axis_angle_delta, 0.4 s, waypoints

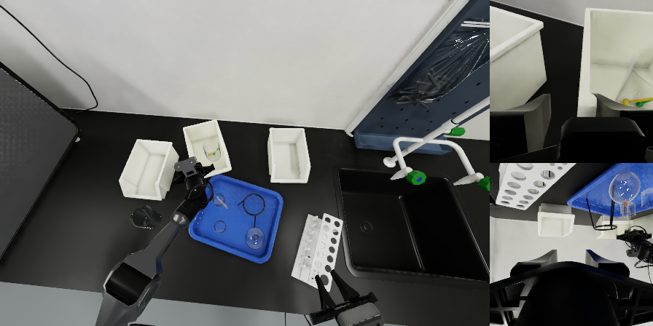R 237 -230 219, 86 29 -42, -32 95 0, 39. L 593 240 98, 79 41 -45, 47 -88 3, 39. Camera 280 -5 776, 45 2 -89, 7 -100 1

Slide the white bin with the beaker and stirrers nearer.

right position: 0.0 0.0 0.0; rotation: -0.54 -0.84 -0.04 0.1; gripper: 3.9
left position: 0.2 0.2 0.9; rotation: -0.17 -0.93 0.33 1.5; gripper: 4.0
